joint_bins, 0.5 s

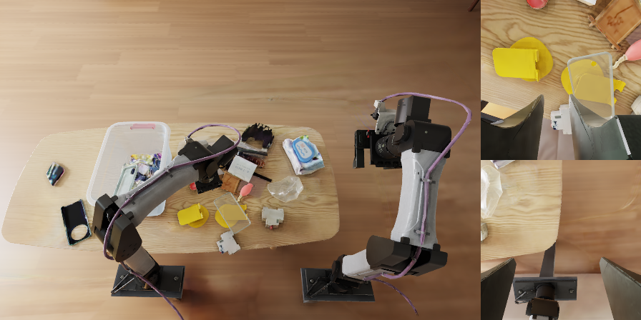R joints -12 86 110 -87 -5 -11, 278 -360 302, 45 -1 -89, -1 -100 0, 87. L joints -41 95 87 -73 -22 -61, 259 127 166, 35 18 -92, 38 -92 -4, 26. Camera -129 11 961, 53 1 -85, 2 -100 0

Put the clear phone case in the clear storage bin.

128 128 128 128 128 128 255 102 162 136 129 116 84 77
